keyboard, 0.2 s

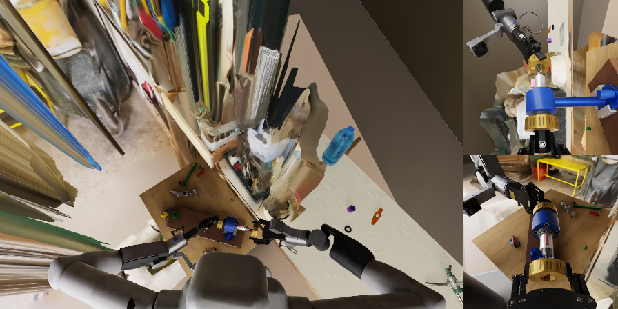R 103 1106 241, -84 49 23, 27 1 96, 58. L -60 1103 284, 84 1 54, -1 100 -1, 24. Camera 1202, 1 88 47, 100 -1 0

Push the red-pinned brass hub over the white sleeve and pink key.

R> a3 r1 w1 x41 L> x24
